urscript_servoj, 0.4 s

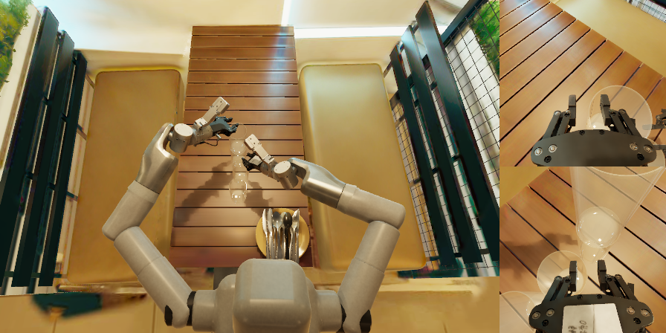R joints 97 27 -104 -93 109 27 -21, 538 70 195, 53 54 -65, 72 -70 1, 24. L joints -87 44 78 -76 -74 41 -22, 639 135 294, 60 -59 -54, -70 -71 0, 29. Camera 68 54 1231, 39 0 -92, 4 -100 1
servoj([1.6916, 0.4778, -1.8177, -1.6240, 1.9006, 0.4766, -0.3714]) # right
rq_move(166) # right
servoj([-1.5253, 0.7755, 1.3618, -1.3190, -1.2953, 0.7094, -0.3806]) # left
rq_move(149) # left

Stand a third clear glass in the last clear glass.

servoj([1.6911, 0.4805, -1.8157, -1.6297, 1.8991, 0.4707, -0.3748]) # right
rq_move(169) # right
servoj([-1.6199, 0.7752, 1.3550, -1.2868, -1.2985, 0.7901, -0.4359]) # left
rq_move(145) # left
